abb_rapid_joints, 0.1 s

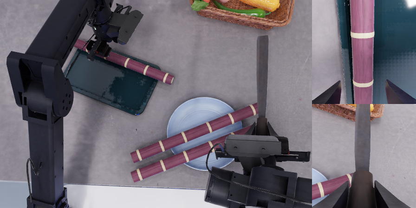R joints 77 71 48 -64 64 72, 196 -151 183, 87 -19 -46, -7 -96 26, 26. L joints -13 133 122 -77 -1 101, 448 214 81, 0 1 -100, -92 38 1, 44. Camera -13 11 852, 36 9 -93, 5 -100 -7
T_ROB_R: MoveAbsJ [76.7,71.4,47.8,-64.4,64.5,71.6], vmax, fine, tool0;
T_ROB_R: g_MoveTo 25.6;
T_ROB_L: MoveAbsJ [-13.1,133.2,121.6,-77.5,-0.7,100.9], vmax, fine, tool0;
T_ROB_L: g_MoveTo 43.7;

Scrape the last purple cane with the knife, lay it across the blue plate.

T_ROB_R: g_MoveTo 0.0;
T_ROB_L: MoveAbsJ [-13.5,133.3,120.5,-76.4,-1.3,100.4], vmax, fine, tool0;
T_ROB_L: g_MoveTo 44.0;
